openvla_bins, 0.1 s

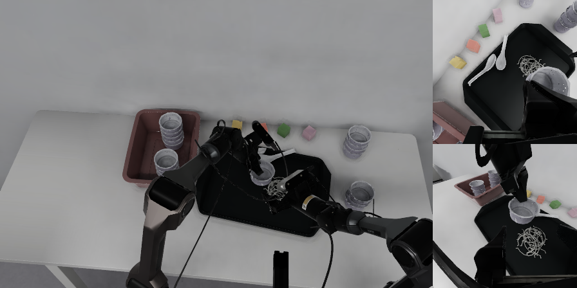R 183 125 1254, -51 -28 82, 81 -48 34, 99. L 120 55 1300, 43 33 84, 47 71 -52, 5. Camera 1237, 0 -58 -81

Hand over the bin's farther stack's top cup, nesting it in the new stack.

124 126 131 128 128 128 255 128 128 128 128 128 128 0
